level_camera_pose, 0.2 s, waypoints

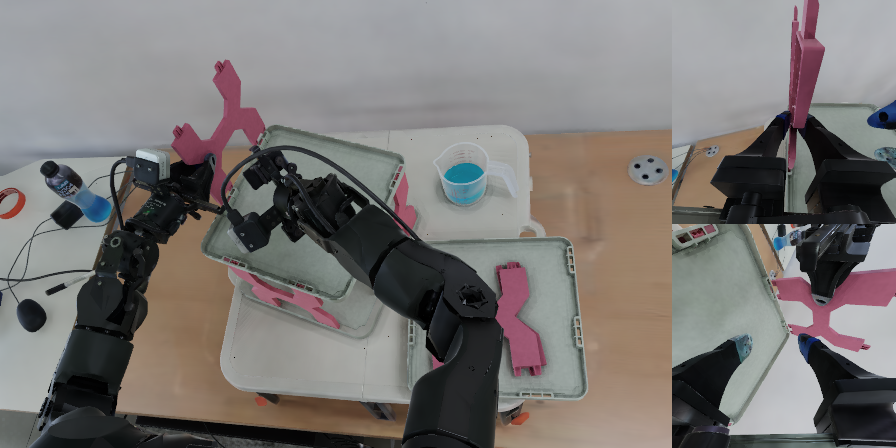R -280 719 473, -62 56 55, -33 -82 46, 56. L -369 696 531, 42 17 89, 91 1 -42, 8. Camera 993, -20 86 48, 97 23 0
R430680368438556555467418546056 L408674383542517589591501458008

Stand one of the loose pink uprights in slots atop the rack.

R431680369439556556467418547056 L408674382541517590591501458000
